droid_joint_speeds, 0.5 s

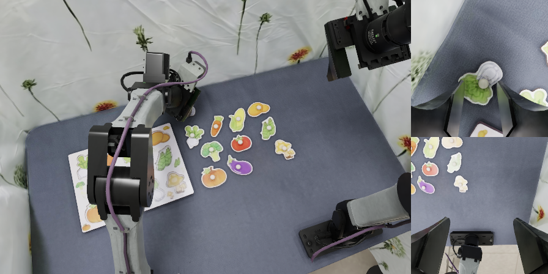R joints -11 86 111 -88 -5 -9, 272 -293 316, 46 0 -89, -1 -100 0, 87. L joints -21 127 91 -21 23 32, 462 20 25, 32 -54 -78, -86 -50 0, 43. Camera -13 106 822, 41 -13 -90, -31 -95 0

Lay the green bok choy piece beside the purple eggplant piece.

[0.00, 0.00, 0.00, 0.00, 0.00, 0.00, 0.00, 0.00, 0.01, 0.00, 0.00, 0.00, 0.00, 0.50]
